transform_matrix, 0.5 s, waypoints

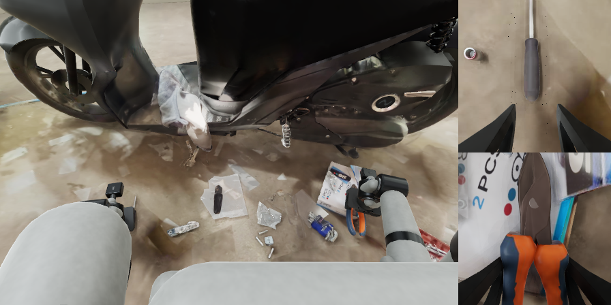R 482 -381 53, 35 -12 -93, -31 -95 0, 53. L 407 390 75, 40 7 -91, 17 -99 0, 37. Base. Camera 63 60 752, 70 0 -72, 0 -100 0
right matrix: 0.882 -0.313 0.352 0.482 -0.289 -0.950 -0.120 -0.381 0.372 0.004 -0.928 0.053; gripper: 0.053
left matrix: 0.899 0.170 0.403 0.407 0.156 -0.985 0.067 0.390 0.408 0.003 -0.913 0.075; gripper: 0.037
base: 0.000 0.000 0.000

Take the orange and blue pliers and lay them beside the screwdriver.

right gripper: 0.013
left matrix: 0.900 0.173 0.399 0.405 0.158 -0.985 0.069 0.392 0.405 0.001 -0.914 0.075; gripper: 0.038
